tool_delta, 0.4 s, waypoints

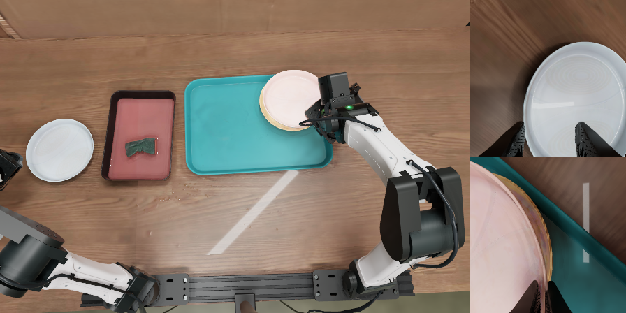R 227 827 391, 1 90 44, 65 33 -68, 6. L -548 802 261, -7 82 57, 69 -38 62, 35. Camera 907, 0 94 33, 100 0 0

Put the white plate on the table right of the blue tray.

R620603486506499494494 L500500500500500500499
